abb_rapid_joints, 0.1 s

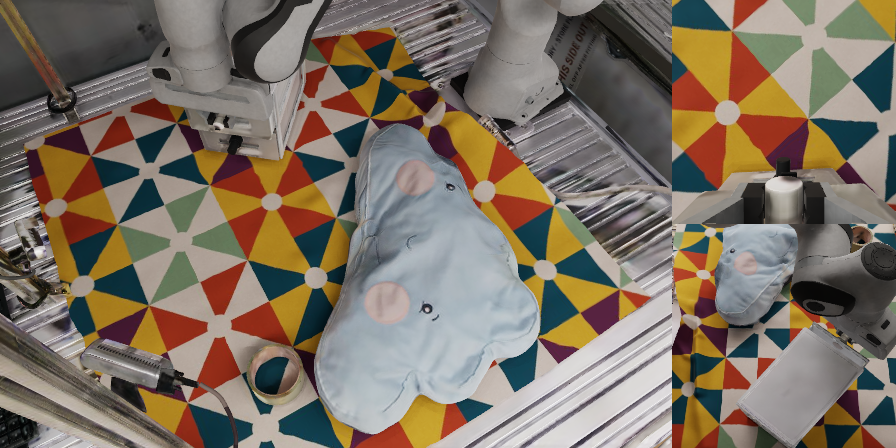R joints -9 23 -1 -118 0 141 -13, 588 -95 171, 0 0 -100, 75 -66 0, 20. Camera 706 544 869, -25 -44 -87, -88 48 1
MoveAbsJ [-8.5,22.9,-0.7,-117.7,0.2,140.7,-13.2], vmax, fine, tool0;
g_MoveTo 20.5;

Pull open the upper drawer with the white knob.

MoveAbsJ [-5.4,26.7,-0.3,-111.4,0.0,137.9,-9.0], vmax, fine, tool0;
g_MoveTo 16.1;
